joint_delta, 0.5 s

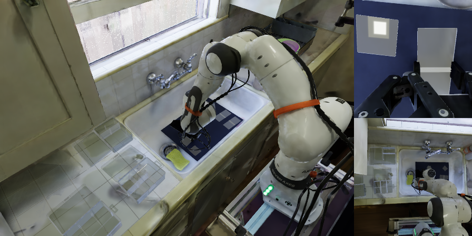R joints -3 58 -1 -117 -3 177 81, 514 -37 -163, 1 -2 -100, 99 13 1, 46. Camera -49 565 868, 51 -46 -73, -67 -74 0

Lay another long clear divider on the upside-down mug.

R447398508426480472413460
